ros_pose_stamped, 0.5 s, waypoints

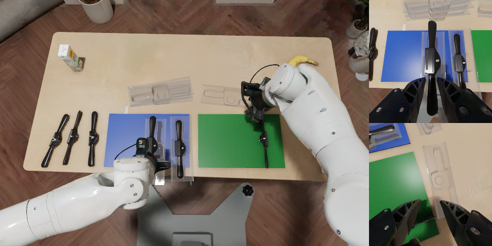R 604 -165 91, 15 22 -96, 96 -26 9, 42. L 395 164 92, 34 1 -94, 6 -100 1, 24. Camera 293 32 854, 29 3 -96, 7 -100 -1
right_pose: {position: {x: 0.6038, y: -0.1645, z: 0.0910}, orientation: {x: -0.785, y: -0.605, z: -0.126, w: 0.041}}
right_gripper: {position: 0.0418}
left_pose: {position: {x: 0.3950, y: 0.1645, z: 0.0917}, orientation: {x: -0.984, y: -0.030, z: -0.173, w: 0.002}}
left_gripper: {position: 0.0236}

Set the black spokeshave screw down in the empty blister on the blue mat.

right_pose: {position: {x: 0.6245, y: -0.1709, z: 0.0800}, orientation: {x: -0.694, y: -0.699, z: -0.112, w: -0.133}}
right_gripper: {position: 0.0420}
left_pose: {position: {x: 0.3943, y: 0.1656, z: 0.0908}, orientation: {x: -0.985, y: -0.031, z: -0.172, w: 0.004}}
left_gripper: {position: 0.0000}
